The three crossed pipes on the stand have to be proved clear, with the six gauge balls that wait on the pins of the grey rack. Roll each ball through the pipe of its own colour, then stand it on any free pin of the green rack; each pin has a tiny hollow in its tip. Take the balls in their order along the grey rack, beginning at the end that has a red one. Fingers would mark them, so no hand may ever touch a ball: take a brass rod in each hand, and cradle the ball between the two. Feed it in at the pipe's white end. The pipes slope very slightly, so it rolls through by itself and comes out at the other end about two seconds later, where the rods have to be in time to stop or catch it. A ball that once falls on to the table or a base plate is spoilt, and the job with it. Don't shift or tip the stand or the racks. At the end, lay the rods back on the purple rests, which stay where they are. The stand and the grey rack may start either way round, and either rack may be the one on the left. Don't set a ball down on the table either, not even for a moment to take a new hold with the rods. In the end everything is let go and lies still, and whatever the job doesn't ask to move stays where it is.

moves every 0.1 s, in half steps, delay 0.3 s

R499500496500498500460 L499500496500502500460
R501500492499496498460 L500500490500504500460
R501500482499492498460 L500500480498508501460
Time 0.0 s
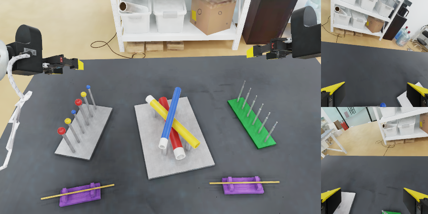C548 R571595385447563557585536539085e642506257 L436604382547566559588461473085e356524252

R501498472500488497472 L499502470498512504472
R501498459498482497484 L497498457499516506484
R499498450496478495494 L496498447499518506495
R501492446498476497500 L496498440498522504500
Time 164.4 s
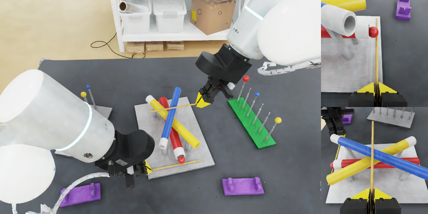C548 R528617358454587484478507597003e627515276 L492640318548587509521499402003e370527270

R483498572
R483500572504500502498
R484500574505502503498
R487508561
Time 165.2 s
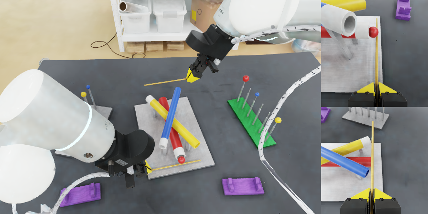C548 R523618385452587489478501598003e615526288 L492640318548587509521499402003e370527270

R503560500
R500546497
R499538496
R499530496
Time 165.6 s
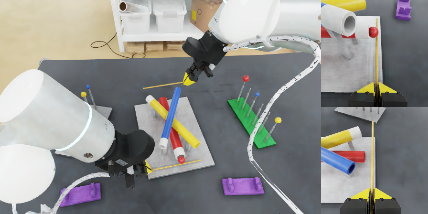C548 R522627389452587490478500598003e611531292 L492640318548587509521499402003e370527270

R501528494
R501524494
R499520496
R499516496
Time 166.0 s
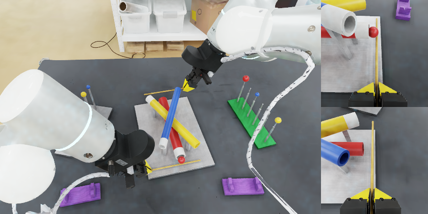C548 R522633388452587489479500598003e611533294 L492640318548587509521499402003e370527270

R500512497
R499512496
R501512494
R499514493
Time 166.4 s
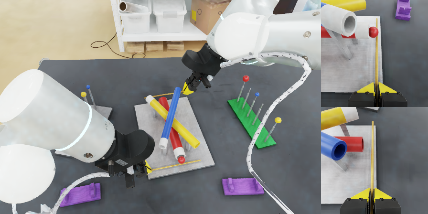C548 R522637388452587489478500598003e611535294 L492640318548587509521499402003e370527270

R501510494
R499506496
hold
hold
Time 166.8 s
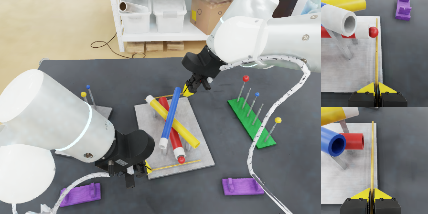C548 R522638388452587489479500598003e611535295 L492640318548587509521499402003e370527270

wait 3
L498500501
L500500503
L498498504
L498496507
L497494510
R500498500 L497494512
L496494514
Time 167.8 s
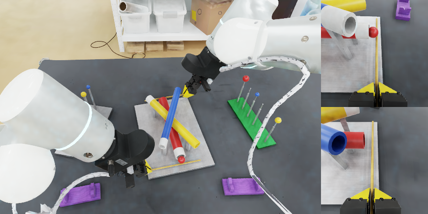C548 R522639387452587489478500598003e611535295 L492640318548587509521499402003e370527270

L496494511
L496494508
L498496504
L500484500
